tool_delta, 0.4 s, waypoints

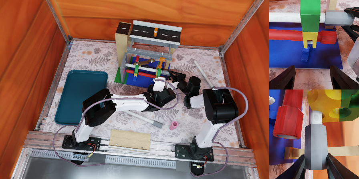R 230 835 553, -53 18 83, 6 -97 25, 28. L 142 829 460, 15 52 84, 98 2 -18, 49. Camera 940, 1 88 47, 100 -2 0

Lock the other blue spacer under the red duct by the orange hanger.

R504495506502501501472 L500500500500500500501
